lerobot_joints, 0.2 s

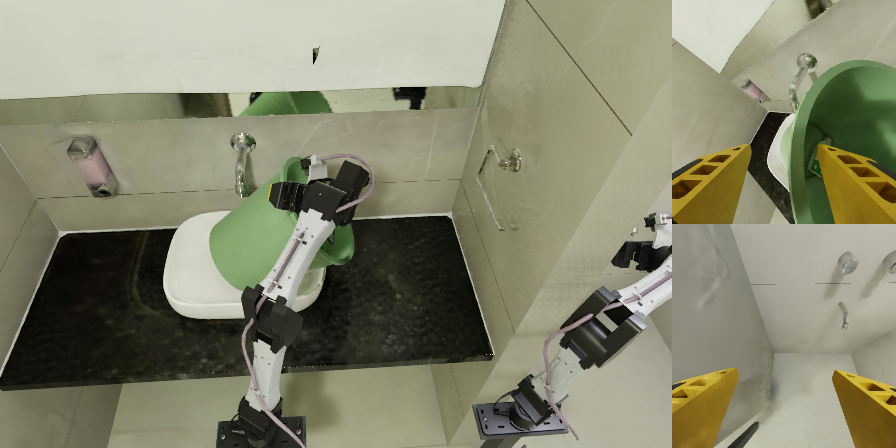R joints -64 92 95 -61 -49 -48, 274 -586 318, 84 2 -55, 0 -100 -3, 94. L joints -34 111 134 -81 -69 -18, 409 223 414, 67 67 -30, 42 -69 -59, 65. Camera -361 159 1172, 66 -4 -75, -7 -100 0
{"right_j1.pos": -64.3, "right_j2.pos": 91.9, "right_j3.pos": 95.2, "right_j4.pos": -61.2, "right_j5.pos": -49.1, "right_j6.pos": -48.2, "right_grip.pos": 100, "left_j1.pos": -33.6, "left_j2.pos": 111.4, "left_j3.pos": 133.8, "left_j4.pos": -81.0, "left_j5.pos": -68.8, "left_j6.pos": -18.2, "left_grip.pos": 69}

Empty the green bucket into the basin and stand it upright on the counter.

{"right_j1.pos": -64.3, "right_j2.pos": 91.9, "right_j3.pos": 95.2, "right_j4.pos": -61.2, "right_j5.pos": -49.1, "right_j6.pos": -48.2, "right_grip.pos": 100, "left_j1.pos": -31.0, "left_j2.pos": 112.2, "left_j3.pos": 131.6, "left_j4.pos": -78.3, "left_j5.pos": -65.9, "left_j6.pos": -15.1, "left_grip.pos": 68}
